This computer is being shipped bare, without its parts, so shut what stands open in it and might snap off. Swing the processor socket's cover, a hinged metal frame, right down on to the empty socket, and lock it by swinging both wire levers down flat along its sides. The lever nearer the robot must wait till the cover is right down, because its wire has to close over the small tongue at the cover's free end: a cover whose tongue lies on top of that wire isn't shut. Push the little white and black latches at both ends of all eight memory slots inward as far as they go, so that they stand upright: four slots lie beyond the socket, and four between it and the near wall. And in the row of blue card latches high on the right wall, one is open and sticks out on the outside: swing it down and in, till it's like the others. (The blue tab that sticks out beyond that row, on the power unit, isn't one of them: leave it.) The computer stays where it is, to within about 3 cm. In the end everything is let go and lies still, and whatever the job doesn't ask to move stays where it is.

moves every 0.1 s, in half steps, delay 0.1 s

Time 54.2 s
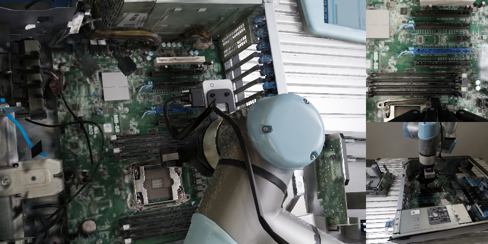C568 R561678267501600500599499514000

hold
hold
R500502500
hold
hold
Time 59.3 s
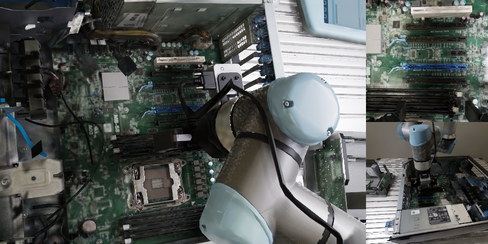C568 R563681274494600500599506514086

R490502518
R488500506
R488498500
R490498500
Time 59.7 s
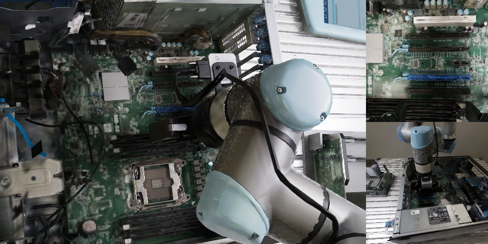C568 R561682277494600499599506514086

R490496498
R488496498
R488496498
R490500498
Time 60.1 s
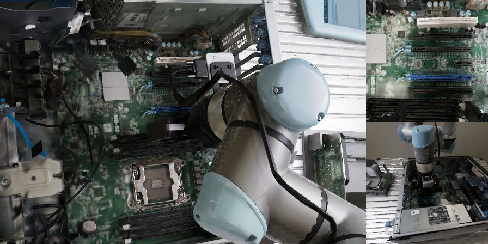C568 R560681277494600500599506514087

R500500500
R510500500
R508484500
R506466502
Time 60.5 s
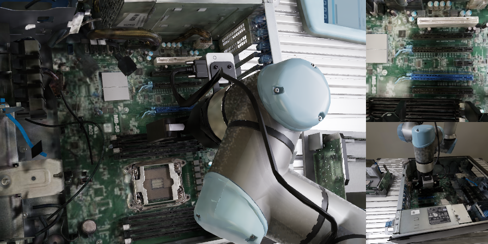C568 R560681277494600499599506514086

R488468500500500498500
R476486500500500494500
R468500498500500492500
R468502498502500492500
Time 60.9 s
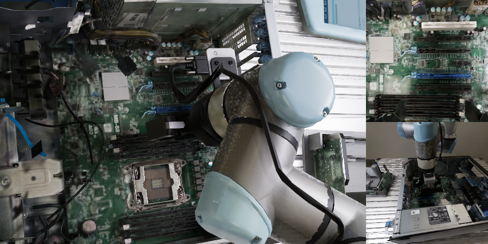C568 R558677277496600499599504514086

R478502496
R476500498502500494500
R474500498
R466500498500500492500
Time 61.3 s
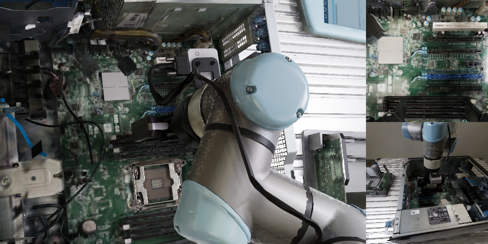C568 R554677276499600500599501514086

R468502496500500494500
R478500498500500494500
R478502496502500496500
R476502496502500494500
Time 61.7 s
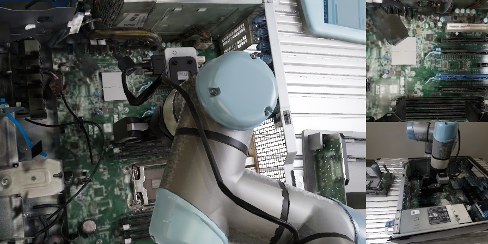C568 R548677276503600500599497514086

R468502496502500492500
R468500498500500492500
R476502498
R486512500
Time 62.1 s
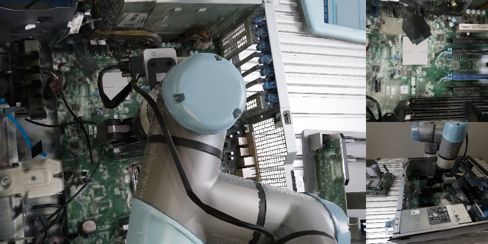C568 R543677275507600501599493514086

R494522500
R498524500
R500520498
R506510500
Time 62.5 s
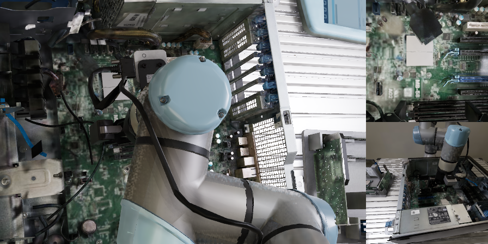C568 R542681275507600501599493514086

R512506500
R512498502
R512498502
R512496502
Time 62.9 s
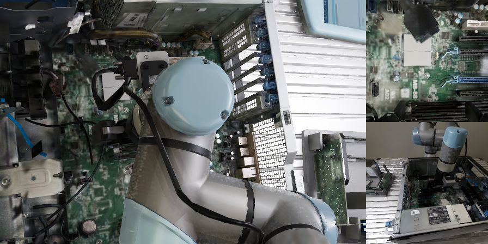C568 R543682275507600501599493514087

R514496502
R512496502
R510496502
R496496500
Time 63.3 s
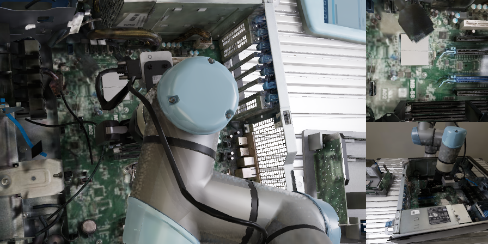C568 R544681275507600501599493514087

R484496498
R482498498
R492500488
R504502480
R506502472
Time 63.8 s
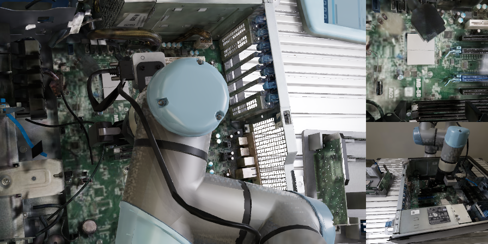C568 R542681274507600501599493514086

R506502476
R504502482
R508502492
R512500498
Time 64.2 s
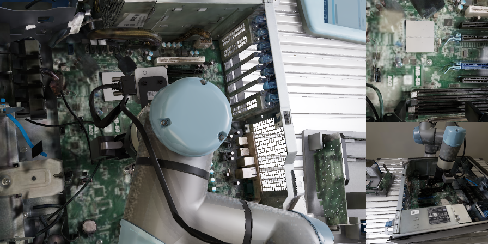C568 R543682270507600501599493514086

R514498500
R514496502
R514494502
R500500500
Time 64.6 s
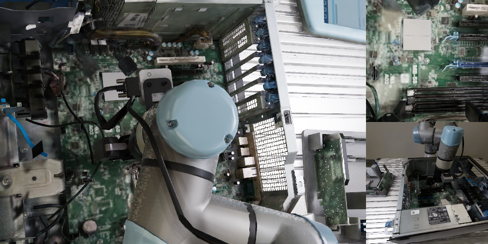C568 R544682270507600501599493514086

R500500500
R492500498
R494500498
hold
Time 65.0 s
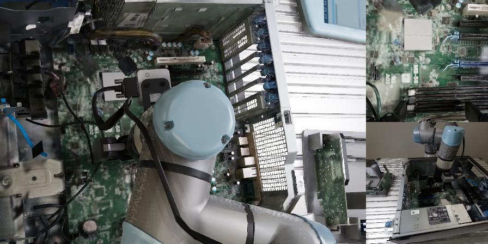C568 R543682270507600501599493514086

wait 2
R502498500
R504498500500498500500
R506498500
R506498502
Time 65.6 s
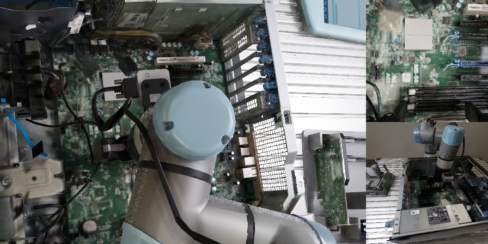C568 R544681270507600501599493514086

hold
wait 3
R504498502
R510498502
R510498502
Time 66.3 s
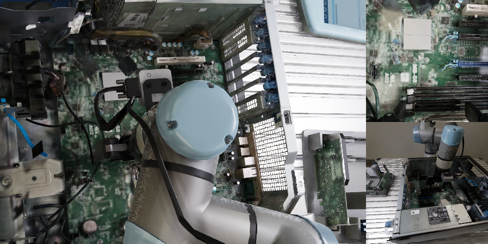C568 R544681270507600501599493515086

R510498502
R500498500
R496498500
R492498498
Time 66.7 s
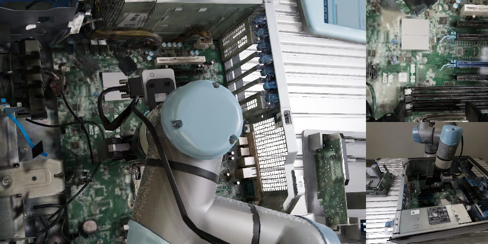C568 R545681270507600501599493515086

R492500498
R496484498
R500468498
R500470500
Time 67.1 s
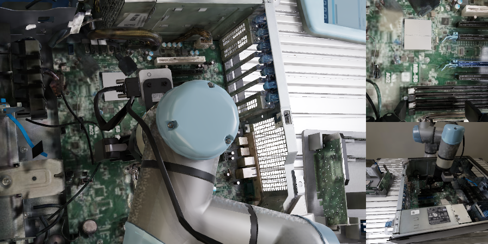C568 R544679270507600501599493515086

R500486500
hold
hold
R520500510498500506500
R566502532496500516500
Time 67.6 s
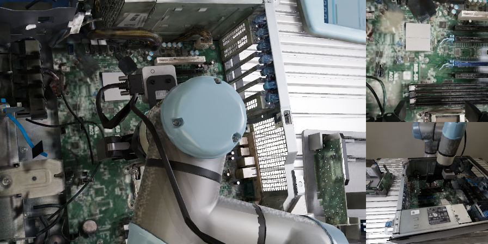C568 R544677270507600501599493515086

R614502550496500526500
R610502542498500524500
R562500520498500514500
R516500504
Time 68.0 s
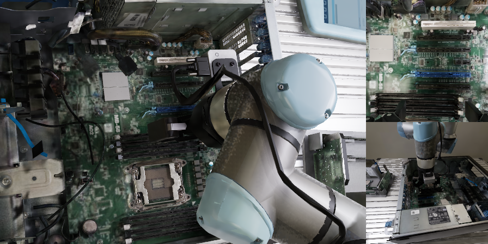C568 R561676277494600499599506515086

hold
hold
hold
R502514500
R504524500
